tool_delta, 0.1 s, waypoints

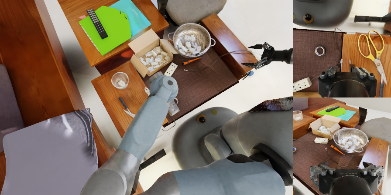R 511 758 418, -67 64 37, 47 -2 88, 104. L 55 816 164, -1 100 2, -83 0 -56, 25. Camera 959, 0 97 24, 100 0 0

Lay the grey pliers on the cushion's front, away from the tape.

R558445534537484461499 L489416482506487557475
